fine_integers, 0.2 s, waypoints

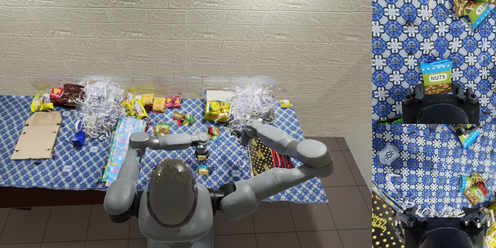R 420 -404 159, 21 6 -98, 70 69 19, 102. L 353 -175 25, -1 -11 -99, -9 -99 11, 62. Camera -90 -27 1339, 48 -3 -88, -4 -100 1
42020,-40425,15917,11634,27301,2085,10155,35252,-17503,2533,30238,-1421,-92,6200

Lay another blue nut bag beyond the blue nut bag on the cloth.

42021,-40454,15911,11620,27299,2087,10180,35525,-17581,1651,30232,-1392,-29,6004
